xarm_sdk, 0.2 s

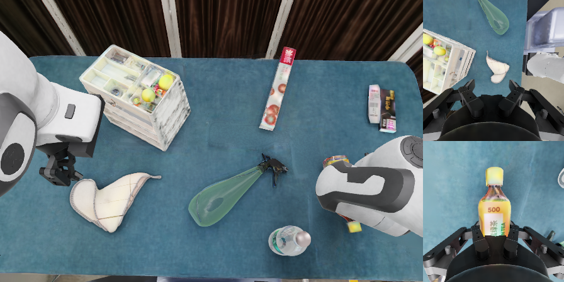R 340 -375 51, -1 -2 -100, -16 99 -2, 56. L 329 241 326, 0 1 -100, -100 4 0, 85. Camera 164 -11 855, 36 1 -93, 5 -100 1
right.set_servo_cartesian([339.8, -374.8, 50.6, -179.1, -0.6, -170.5])
right.set_gripper_position(563)
left.set_servo_cartesian([329.0, 241.4, 325.7, 179.8, 0.7, -92.2])
left.set_gripper_position(849)

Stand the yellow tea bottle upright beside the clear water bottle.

right.set_servo_cartesian([338.8, -367.6, 67.9, -180.2, 0.0, -171.5])
right.set_gripper_position(165)
